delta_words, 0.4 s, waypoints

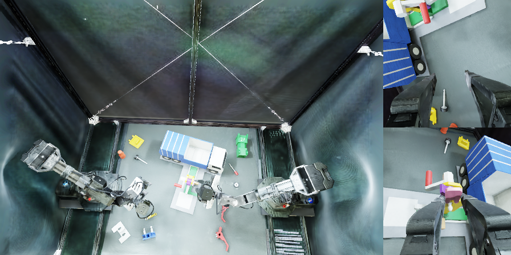R 53 1081 237, -77 46 45, 28 -39 88, 20. L -172 1096 218, 53 79 30, -42 55 -72, 40. Camera 1257, 3 90 44, 100 -3 0

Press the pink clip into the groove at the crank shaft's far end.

R left 1 down 3 away 1 tipaway 0 close 7 L right 0 tipaway 0 open 1
